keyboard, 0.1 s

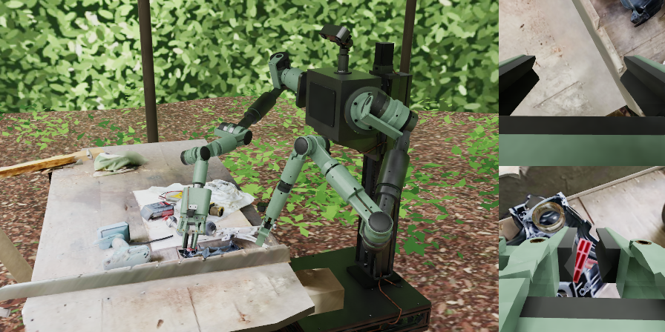R -202 831 1511, -11 75 -66, -98 1 18, 17. L 40 753 1411, -34 94 8, 26 1 97, 70. Camera 888, 0 34 94, 100 0 0

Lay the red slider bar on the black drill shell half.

R> z17 L> z2
